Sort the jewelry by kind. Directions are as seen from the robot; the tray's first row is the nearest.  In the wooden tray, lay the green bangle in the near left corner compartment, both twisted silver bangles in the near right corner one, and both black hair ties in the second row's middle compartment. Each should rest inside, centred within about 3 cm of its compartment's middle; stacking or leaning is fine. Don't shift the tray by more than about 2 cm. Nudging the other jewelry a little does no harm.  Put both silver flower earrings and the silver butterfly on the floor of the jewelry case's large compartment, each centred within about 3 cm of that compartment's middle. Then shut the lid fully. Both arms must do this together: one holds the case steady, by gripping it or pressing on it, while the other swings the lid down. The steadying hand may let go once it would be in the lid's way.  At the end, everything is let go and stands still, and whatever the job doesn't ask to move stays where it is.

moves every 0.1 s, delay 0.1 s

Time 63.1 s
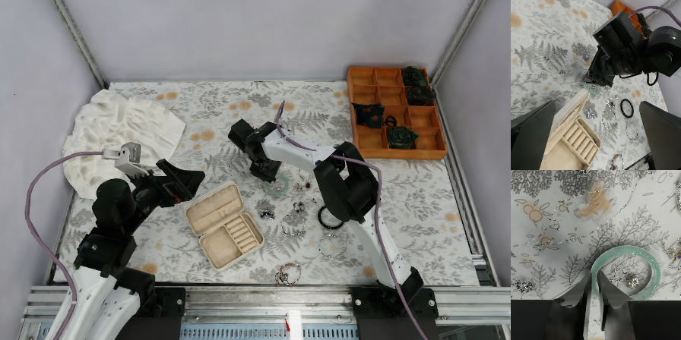C559 R505743390519592534588499453008 L458684360544520588574436478093

R502458502
R506451501
R513449501
R513458499
R509461499
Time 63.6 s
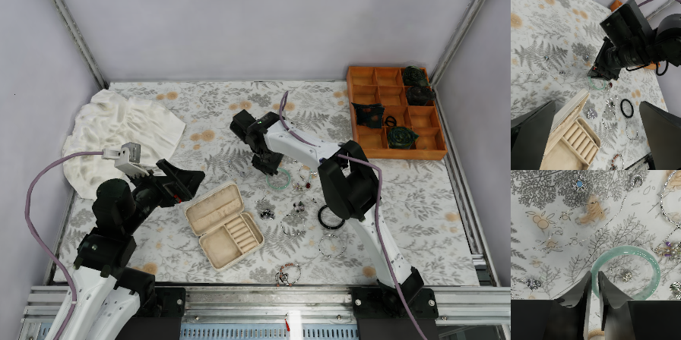C559 R507737392521592532587497450008 L458684360544520588574436478093

R501461499503498502500
R496462499504497503500
R495461499505496503500
R494462499505496503500
R495464500505497503500
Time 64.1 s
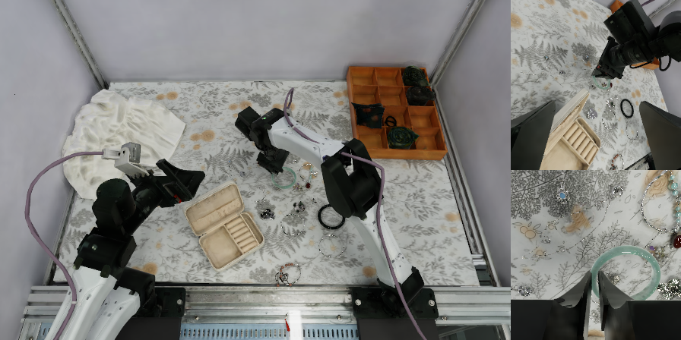C559 R510736392523593530586495449008 L458684360544520588574436478093

R495471500504497503500
R497485499502498501500
R499499497
R501508498
R501509499
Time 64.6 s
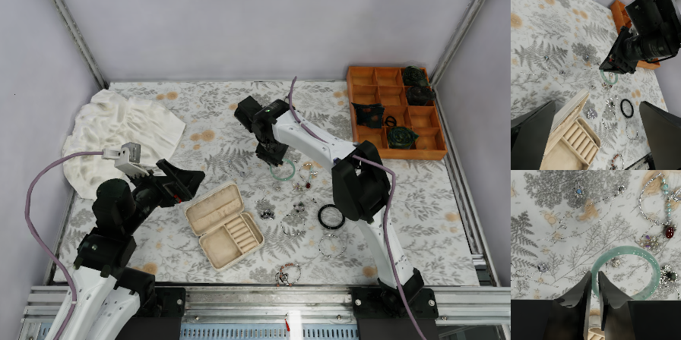C559 R509725392519592535587501451008 L458684360544520588574436478093

R501509501
R501509501
R501509501
R501509500
R501509500
R502508500
R502506500
R501502500
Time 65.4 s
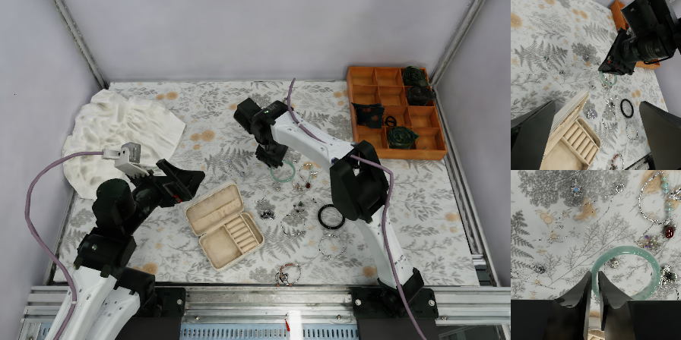C559 R509727392520592534587499451008 L458684360544520588574436478093

hold
hold
R509495503500496501500
R517489505500491502500
R528483509499483504500
R535470513500478508500
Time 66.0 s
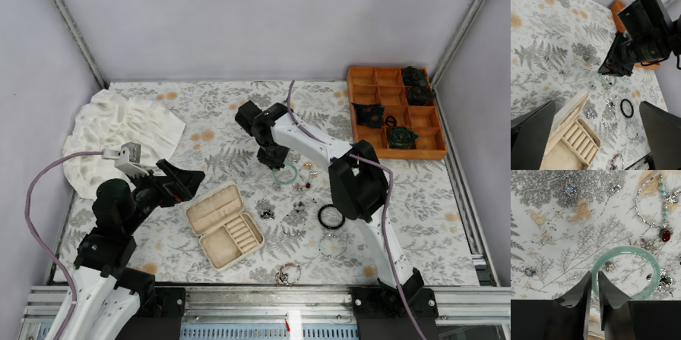C559 R512730391522592531589494455008 L458684360544520588574436478093

R522463515502481511500
R519461516503478513500
R518466514502475513500
R524474510500471513500
R532475512499470513500
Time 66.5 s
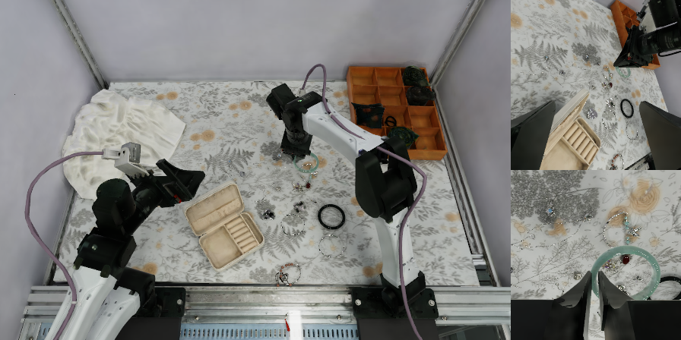C559 R525723396510595531597499474008 L458684360544520588574436478093

R525475513501475512500
R522476513502474512500
R521478511503472512500
R514479508503475512500
R521480511504475512500
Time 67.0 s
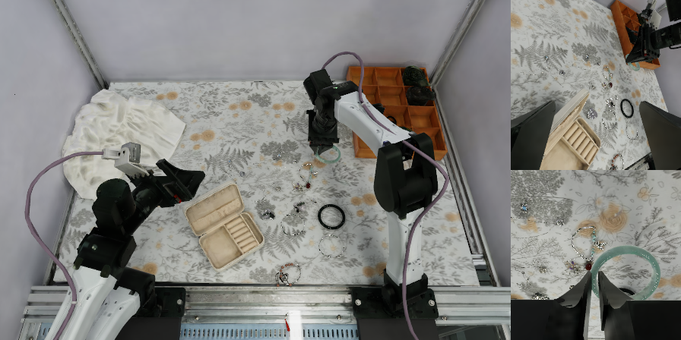C559 R540721400495597525600506498008 L458684360544520588574436478093

R526480513504474513500
R518481510504477512500
R521482511503476512500
R522485513503474512500
R515487512502476512500
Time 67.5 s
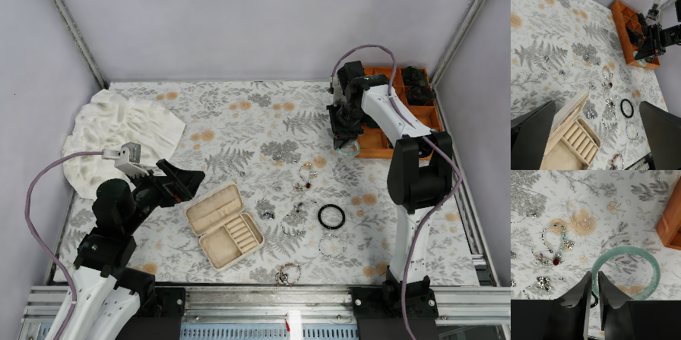C559 R553719404483596522597514518008 L458684360544520588574436478093

R521496511500475512500
R524502508498474511500
R517500506499477511500
R516499506500478511500
R512498503500479511500
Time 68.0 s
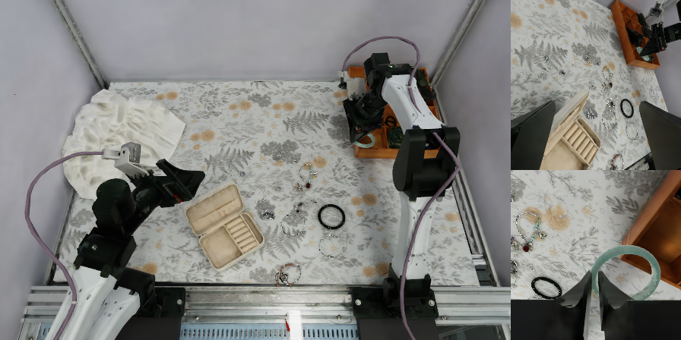C559 R566721409472595515590520540008 L458684360544520588574436478093

R510496505500480512500
R507497504500483511500
R502497500500487510500
R500496499500489510500
R498494500500491510500
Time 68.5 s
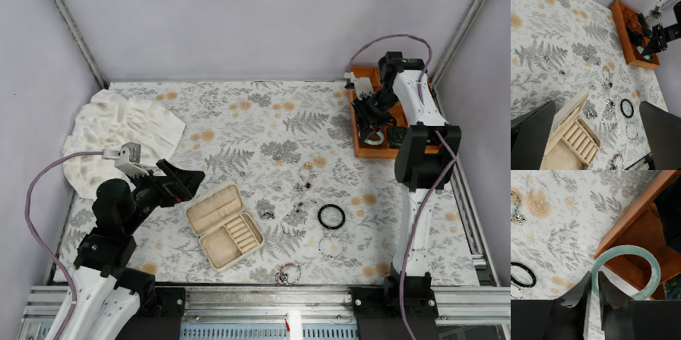C559 R573723412466594508580525554008 L458684360544520588574436478093

R498494503501492510500
R499496502500493510500
R500496500500493510500
R500495501500493510500
R497495501501494509500
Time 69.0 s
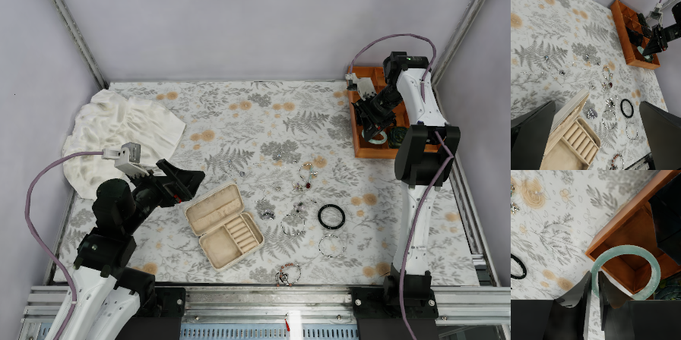C559 R576723413464593504575527560008 L458684360544520588574436478093

R494493500501496509500
R491493499501497509500
R490492500501498509500
R490492501501499509500
R490493502502499508500
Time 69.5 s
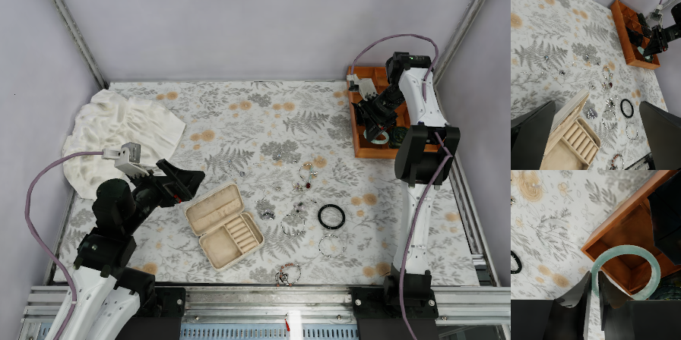C559 R577724413462593502573528563008 L458684360544520588574436478093

R491494501501500508500
R493496500501500506500
R495496500501500504500
R497497500
R498498500
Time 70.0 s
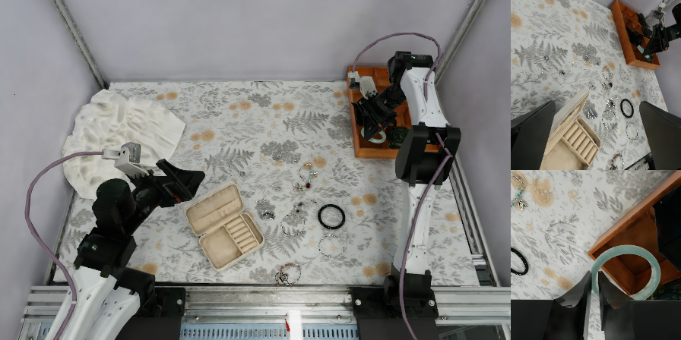C559 R575722413457590502570532563008 L458684360544520588574436478093

hold
hold
hold
R503505499
R506511498
R506514499
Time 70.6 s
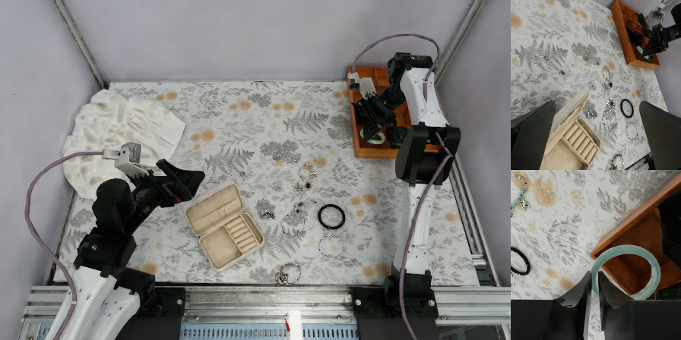C559 R575724412456590500570535563008 L458684360544520588574436478093

R506511504503500499500
R505504510506500499500
R504502511506500499500
R504503510504500499500
R503503510504500499500
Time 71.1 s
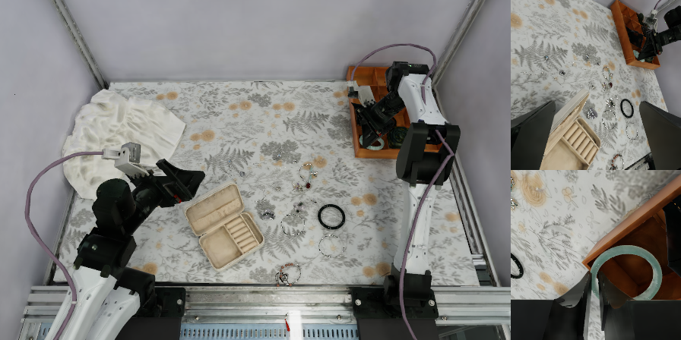C559 R575730411455589499570535562008 L458684360544520588574436478093

R503505510503500499500
R503508511
R503511510
R503514510
R503516510
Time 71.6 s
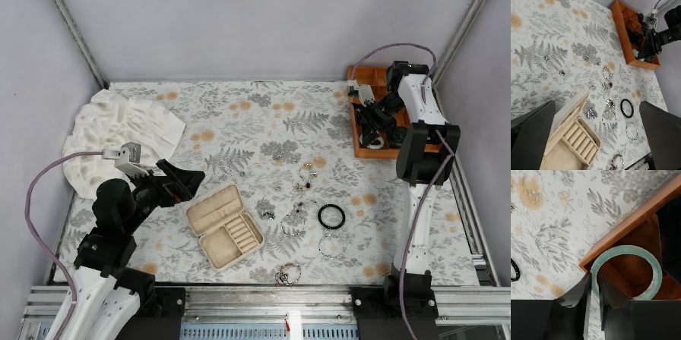C559 R576730413455590501570534563008 L458684360544520588574436478093

R503518508
R503520506
R503520504
R503518502
R502515502
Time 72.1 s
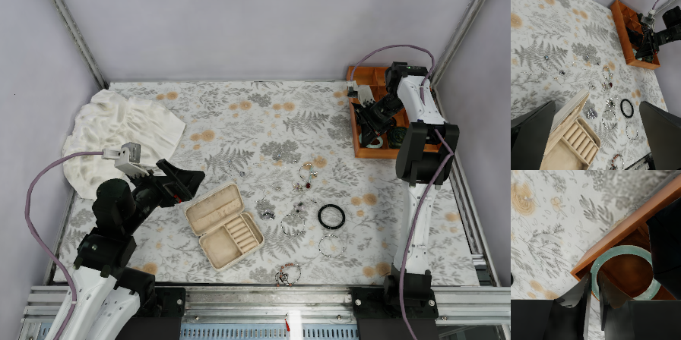C559 R576733414456590503570533564008 L458684360544520588574436478093

R502513502
R503513501
R502513501
R502512500
R502509500
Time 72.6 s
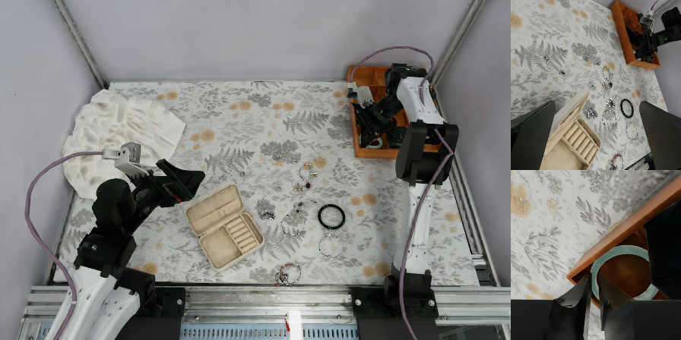C559 R576735415456590503570533564008 L458684360544520588574436478093

R502504500
hold
R501498500
hold
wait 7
R501498500500500499509
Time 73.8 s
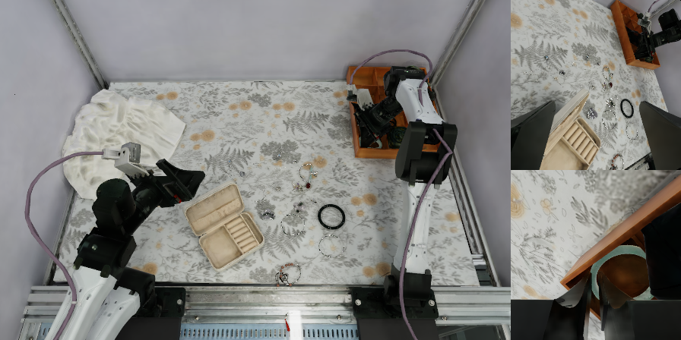C559 R576737415456590502570534563008 L458684360544520588574436478093

R500498500500500499509
R500498500500500500507
hold
hold
R500498501
